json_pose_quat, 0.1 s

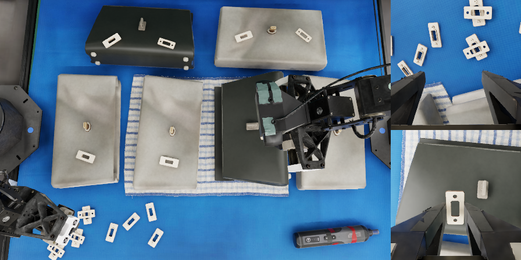R -35 -116 173, -4 43 -90, 99 10 0, 14. L -195 265 119, -22 -25 -94, 33 89 -31, 52. Camera -159 12 778, 21 1 -98, 1 -100 -1
{"right": {"position": [-0.035, -0.116, 0.173], "rotation": [0.162, -0.653, -0.725, -0.148], "gripper": 0.014}, "left": {"position": [-0.195, 0.265, 0.119], "rotation": [0.089, -0.183, -0.968, 0.145], "gripper": 0.052}}

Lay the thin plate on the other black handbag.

{"right": {"position": [-0.050, -0.142, 0.155], "rotation": [0.061, -0.645, -0.760, -0.053], "gripper": 0.000}, "left": {"position": [-0.236, 0.303, 0.086], "rotation": [0.029, -0.242, -0.969, 0.038]}}
